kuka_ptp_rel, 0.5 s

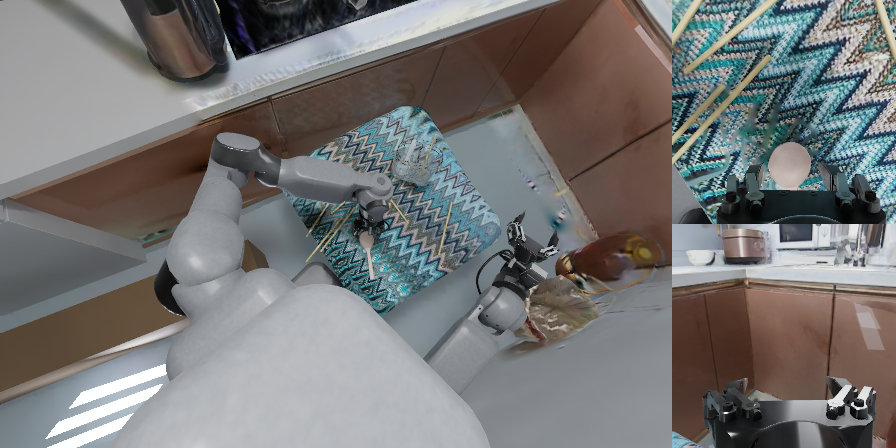R joints -56 82 29 97 5 -27 -7, 657 -198 274, 95 14 -27, 15 -99 0, 88. L joints 21 -52 42 -90 -155 -9 -72, 359 121 28, -11 -14 -98, 79 -61 0, 59. Camera 100 9 1148, 19 19 -96, 71 -71 0

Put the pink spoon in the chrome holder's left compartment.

L: PTP_REL {A1 2.45, A2 -1.26, A3 -2.22, A4 1.87, A5 2.33, A6 1.50, A7 -0.03}
L: GRIP(60.5)
